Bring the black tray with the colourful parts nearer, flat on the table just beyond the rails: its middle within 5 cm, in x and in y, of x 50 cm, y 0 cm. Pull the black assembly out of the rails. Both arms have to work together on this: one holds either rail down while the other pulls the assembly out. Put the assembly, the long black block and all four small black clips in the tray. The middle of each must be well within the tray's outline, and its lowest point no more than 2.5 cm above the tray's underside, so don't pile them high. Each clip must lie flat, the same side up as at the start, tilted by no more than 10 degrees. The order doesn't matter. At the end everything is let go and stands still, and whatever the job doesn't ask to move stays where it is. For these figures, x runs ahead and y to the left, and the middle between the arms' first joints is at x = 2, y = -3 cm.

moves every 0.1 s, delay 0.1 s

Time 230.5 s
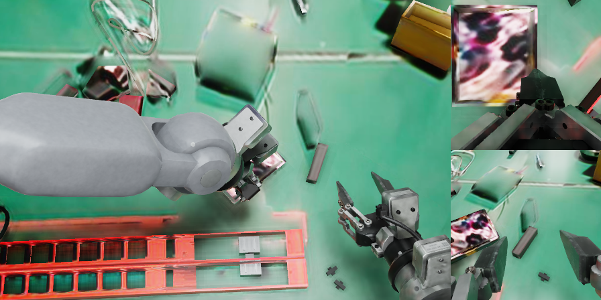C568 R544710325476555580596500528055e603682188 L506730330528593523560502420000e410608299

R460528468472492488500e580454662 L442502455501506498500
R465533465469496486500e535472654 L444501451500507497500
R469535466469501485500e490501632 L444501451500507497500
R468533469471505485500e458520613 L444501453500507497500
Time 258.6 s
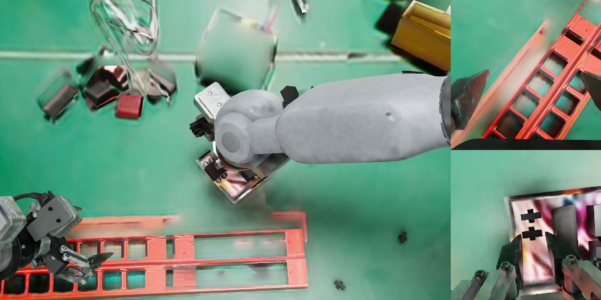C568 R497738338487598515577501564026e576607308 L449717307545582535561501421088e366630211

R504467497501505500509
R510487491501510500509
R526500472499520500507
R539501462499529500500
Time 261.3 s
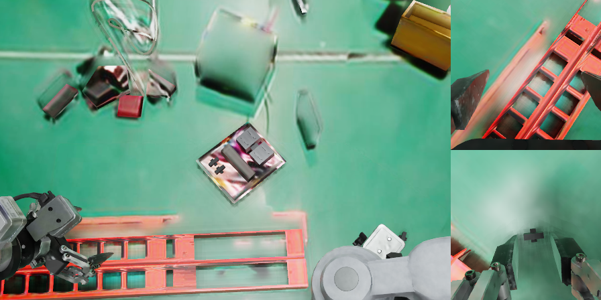C568 R545743290513598516575500434034e620638282 L449717307545582535561501421088e366630211

R501501501500500500466
R501500501500500500476
R500500501500500500483
R500500500500500500483
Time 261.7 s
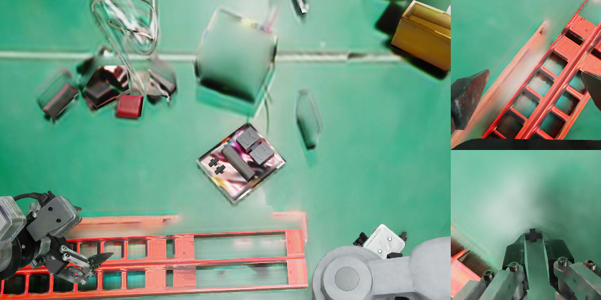C568 R545744290513598516575500434018e620637282 L449717307545582535561501421088e366630211

R500500500500500500483
R499483501
R498465502500499500490
R485466515501489501490
R475477524501480501490
R466488533501473500490
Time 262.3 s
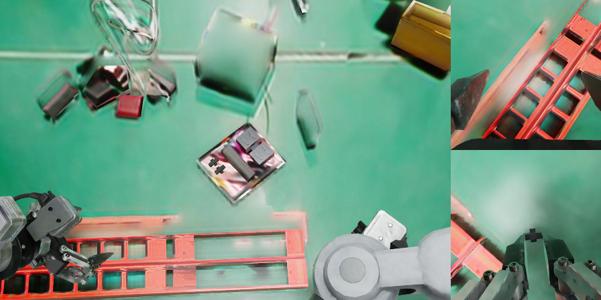C568 R540733294511598517584500446018e618632285 L449717307545582535561501421088e366630211

R461494539501469500490
R459497542501468500490e476494519
R460497542501468500490
R459497541501468501490
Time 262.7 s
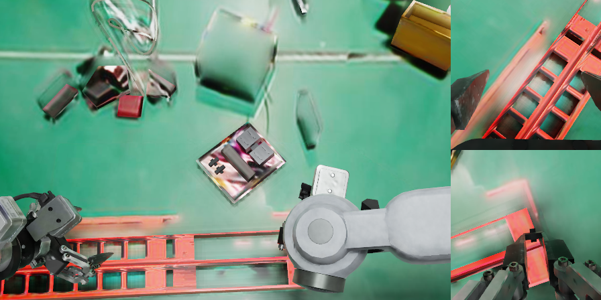C568 R525731309502598520600500492018e610629293 L449717307545582535561501421088e366630211

R459497542501468500490
R460497542501468500490
R461497542501468500490
R466498538501472499490e474493513
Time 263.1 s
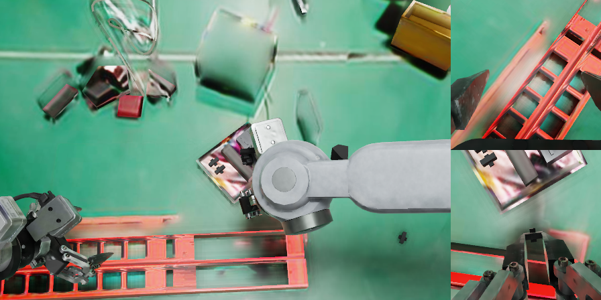C568 R509730324491598518591501540018e600625299 L449717307545582535561501421088e366630211

R469498534501475499490e473491513
R478498524501483500490
R488499517501491500490
R495501507500496500490e490487504
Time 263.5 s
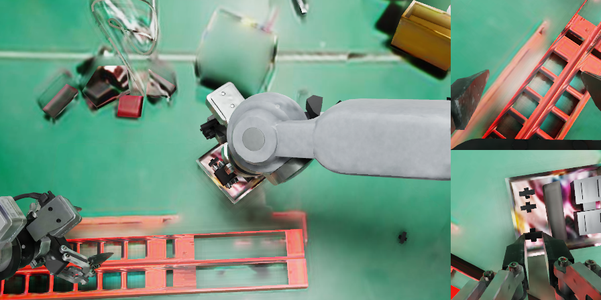C568 R500730335486598516578500563018e593622303 L449717307545582535561501421088e366630211

R498500502e492487503
R502499502
hold
hold
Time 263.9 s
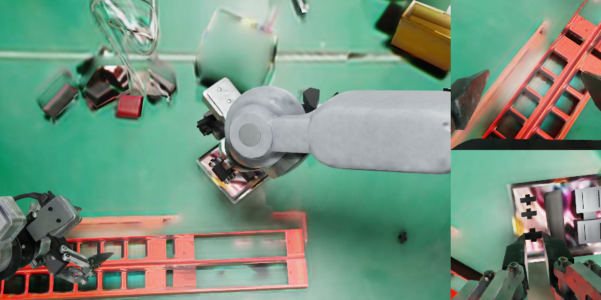C568 R500730335486598516577500564018e591620304 L449717307545582535561501421088e366630211

hold
R501512499
R501522498
R502525496e488498504
R501521497e485490505
R503512502
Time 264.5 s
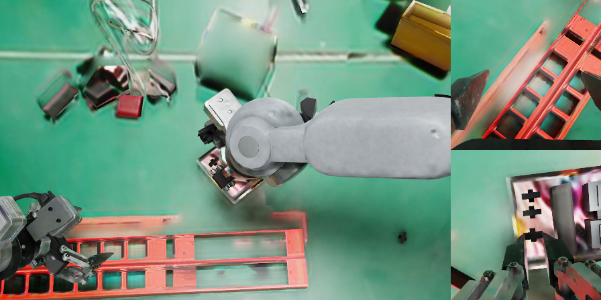C568 R499738334485598516577501564018e589621305 L449717307545582535561501421088e366630211

R502507502
R500503501e492491502
R500502499e493491502
R501500501500499499514
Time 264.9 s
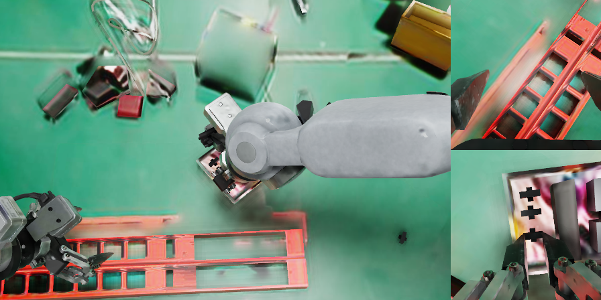C568 R500740335486598516577501564018e586618306 L449717307545582535561501421088e366630211

R500501500500499499508
R500500500500500500506e493490502
Re494491501
R502500502
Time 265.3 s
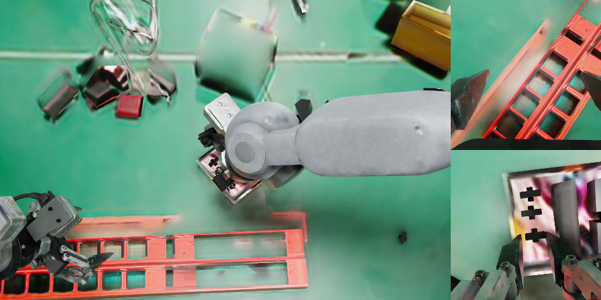C568 R500740335486598516577501564025e585615307 L449717307545582535561501421088e366630211

R500500499
hold
R500479500
R500459499
R508467500501498500509
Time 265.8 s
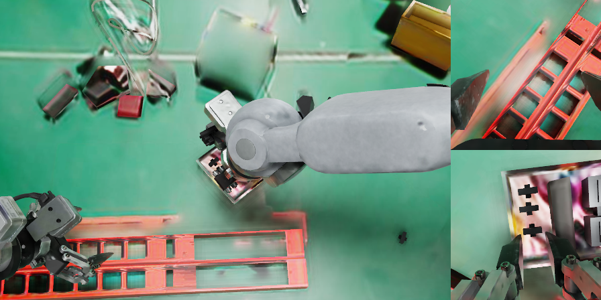C568 R500733334487598515577501564025e586611306 L449717307545582535561501421088e366630211

R517487496501497500509e511475493
R542500486500496500507e527476486
R562500483501493499500
R573501479499493499500
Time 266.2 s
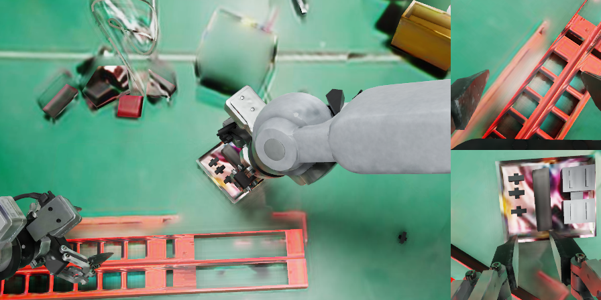C568 R514729331485598516572500569034e597602299 L449717307545582535561501421088e366630211

R572501475499494500500
R572501475499494500500e554484458
R572502474498494500500e549483454
R573504477499494499500
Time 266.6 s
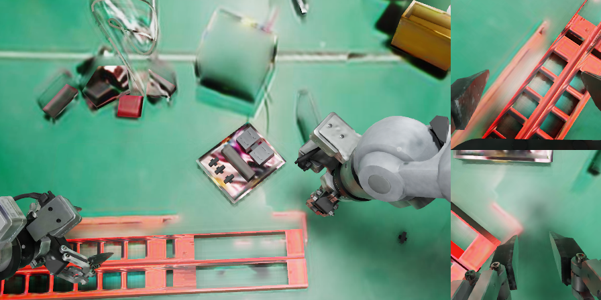C568 R542730321483598513563500578034e618598283 L449717307545582535561501421088e366630211

R572507477499495499500
R563515478499495500500
R557522481500496500500e521497468
R541519486e507492486
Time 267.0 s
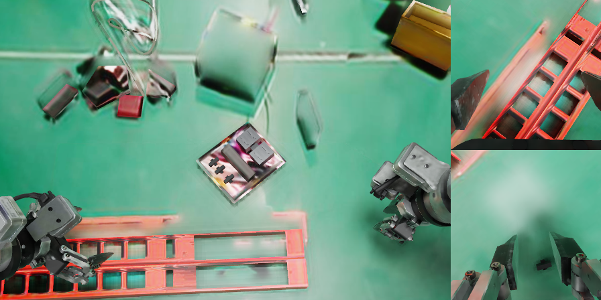C568 R567735312482598512555500583034e631596266 L449717307545582535561501421088e366630211

R529513491499499499500
R513506497
R506502499
hold
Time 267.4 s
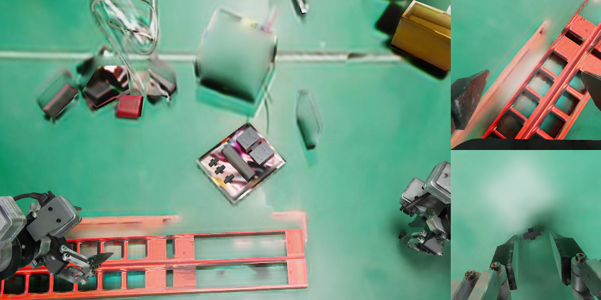C568 R574739309483598511555500584034e632595263 L449717307545582535561501421088e366630211

hold
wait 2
R499507499500492500500
R499515498500484500500
R502515497499489499500
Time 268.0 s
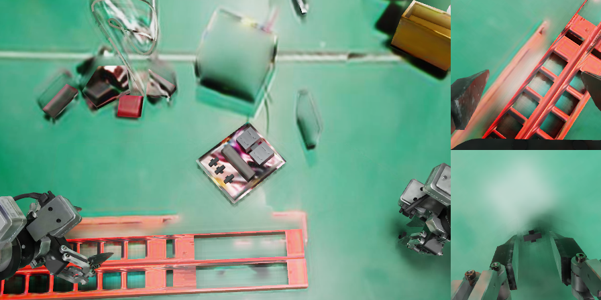C568 R573741309481598510544500590034e631595265 L449717307545582535561501421088e366630211

R503511498
R501505500
Re496497504
R500500501501500500466e496496504
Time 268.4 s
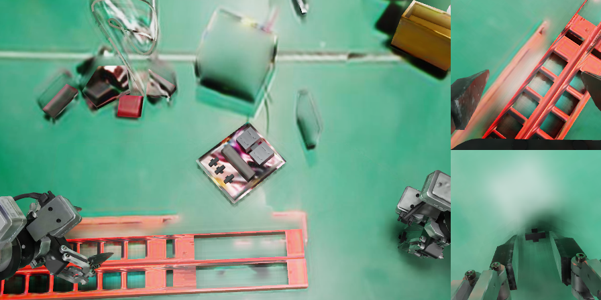C568 R574744309481598508542501591034e629595269 L449717307545582535561501421088e366630211

R501500501500500500466
R500500499500500500476
R500500501500500500483
R500500500500500500483
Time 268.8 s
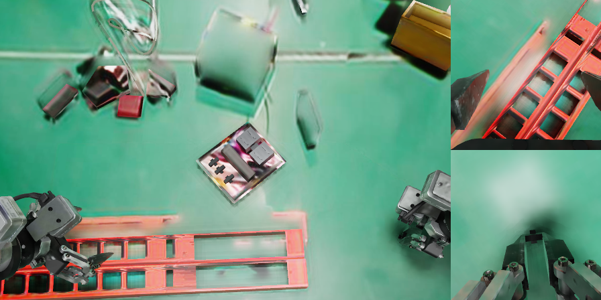C568 R574744309481598509542500591018e629594268 L449717307545582535561501421088e366630211

R500500500500500500483
R498481501
R496462501
R472465510501505500490
R451479515501509500490
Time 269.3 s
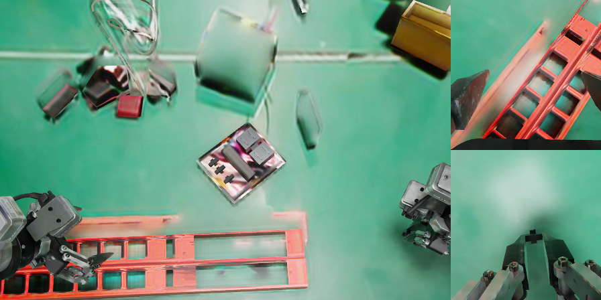C568 R572734310482598509547500588018e627590269 L449717307545582535561501421088e366630211

R433490516501508501490e465499543
R428496516500509501490e454501552
R426499516500508500490
R426499518500509500490
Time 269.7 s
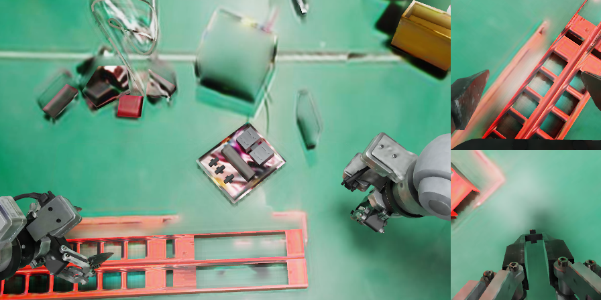C568 R545731319483598512561500580018e613590283 L449717307545582535561501421088e366630211

R425499518500509500490
R425498519500509500490e435506538
R429498518501509500490e436504531
R435498519501508500490
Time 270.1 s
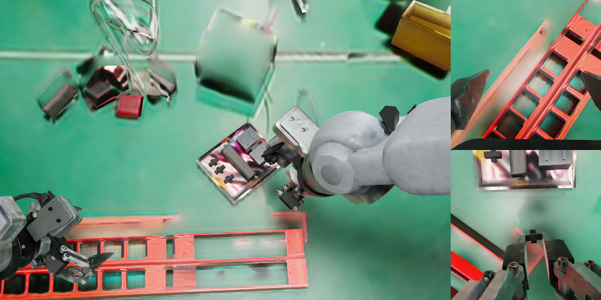C568 R517730327486598515573500569018e593593299 L449717307545582535561501421088e366630211

R452499512500505500490
R468499509501503500490
R485500504
R494500501
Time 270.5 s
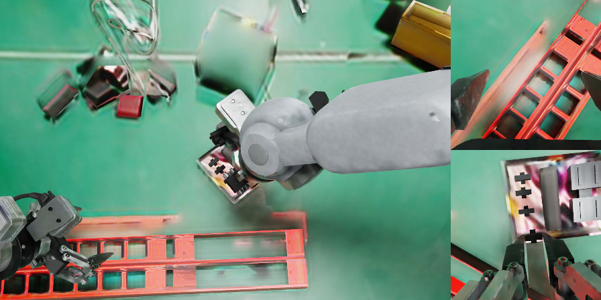C568 R503730331487598516576500564018e580595305 L449717307545582535561501421088e366630211

hold
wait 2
R498511499
R498522499
R500524498
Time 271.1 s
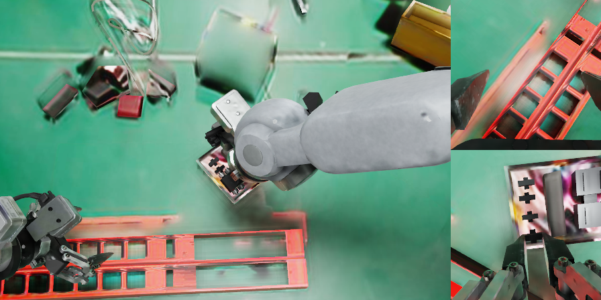C568 R502733332486598516577500564018e579598306 L449717307545582535561501421088e366630211

R501520499
R501513500e503514502
R501509499e504512501
R500504499
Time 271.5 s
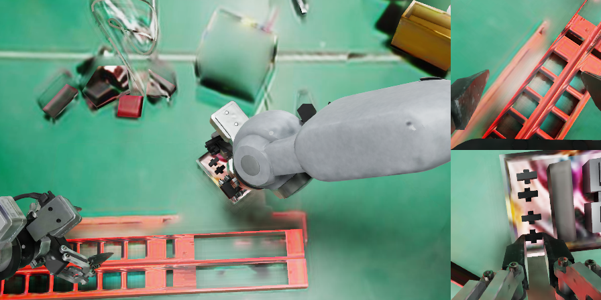C568 R503739331487598516577500564018e578603307 L449717307545582535561501421088e366630211

hold
R500500501500500500514
R501500501500500500508
R501500500500500500506
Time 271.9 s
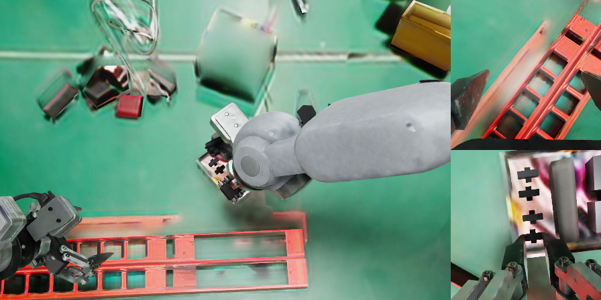C568 R502740331487598516577500564025e578603307 L449717307545582535561501421088e366630211

hold
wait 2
R500479500
R500459500
R503461505503500502540
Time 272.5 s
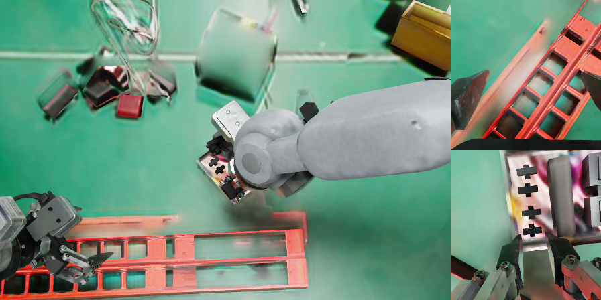C568 R503733331487598515577500564026e581600305 L449717307545582535561501421088e366630211

R510475506504500503540
R523477506505500505540
R531470509507500507534
R528474507505501505523
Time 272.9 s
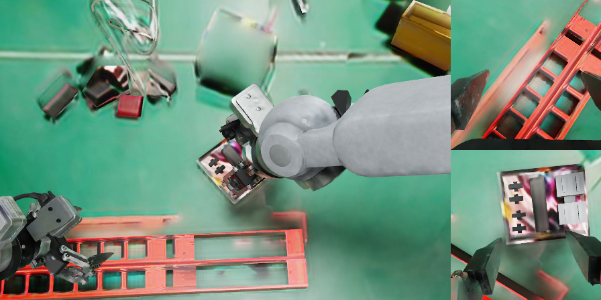C568 R510721334480595523576500565075e591593300 L449717307545582535561501421088e366630211

R519482503503501503512
R508492501
R503498500e500493497
Re497494499
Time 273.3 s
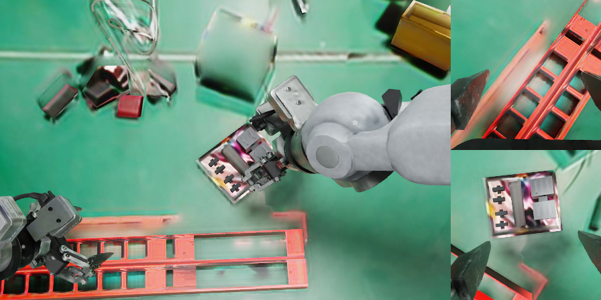C568 R515717335478594526577500564087e600590294 L449717307545582535561501421088e366630211

hold
hold
hold
hold
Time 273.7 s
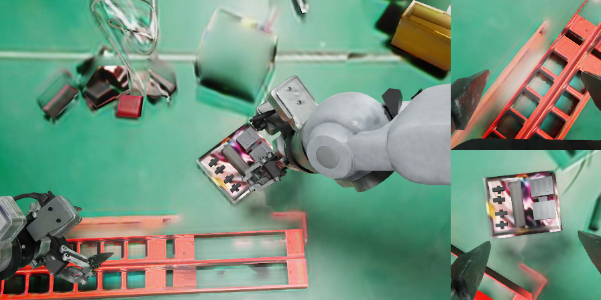C568 R515717335478594526577500564087e600589294 L449717307545582535561501421088e366630211

hold
hold
hold
hold
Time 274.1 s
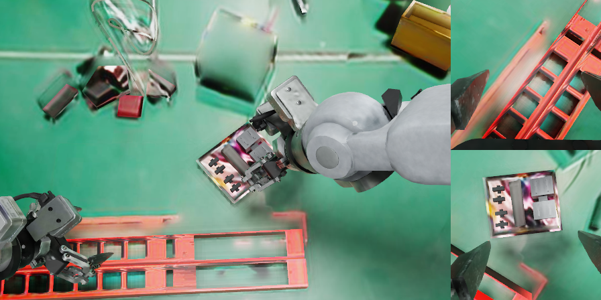C568 R515717335478594526577500564087e599589294 L449717307545582535561501421088e366630211

hold
hold
hold
hold
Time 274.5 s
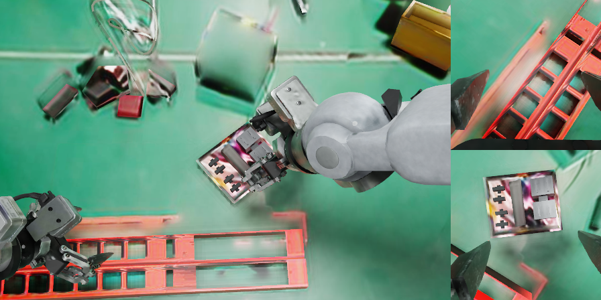C568 R515717335478594526577500564087e599589294 L449717307545582535561501421088e366630211

hold
hold
hold
hold
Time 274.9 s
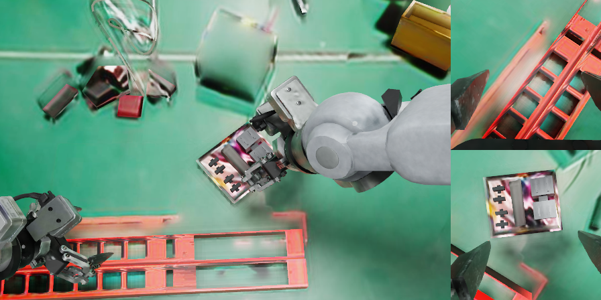C568 R515717335478594526577500564087e599589294 L449717307545582535561501421088e366630211

done
